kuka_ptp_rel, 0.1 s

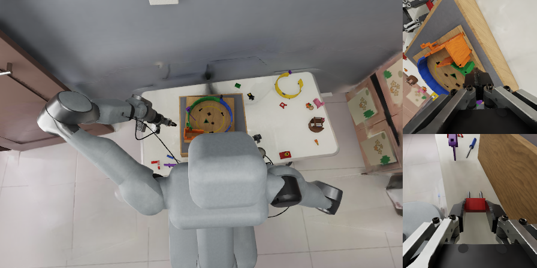R joints -75 42 -19 103 6 3 -19, 193 19 11, 23 80 -55, 97 -24 5, 32. L joints -63 -50 140 -107 58 -16 -20, 382 174 178, 5 -53 -85, 48 76 -44, 0. Camera -43 50 1316, 31 -1 -95, -5 -100 0

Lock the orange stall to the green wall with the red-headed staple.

R: PTP_REL {A1 0.52, A2 -0.86, A3 -0.26, A4 1.98, A5 -3.00, A6 -1.36, A7 0.13}
R: GRIP(0.0)
